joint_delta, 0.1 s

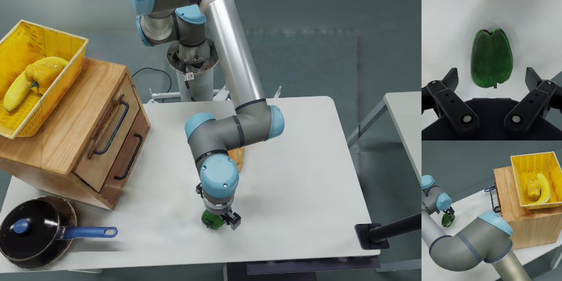R joints 135 -128 -73 -68 90 244, 610 421 86, 0 0 -100, 33 95 0, 88. Camera 787 497 887, -42 -22 -88, -45 89 -1

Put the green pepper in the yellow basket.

R500498497505500501501
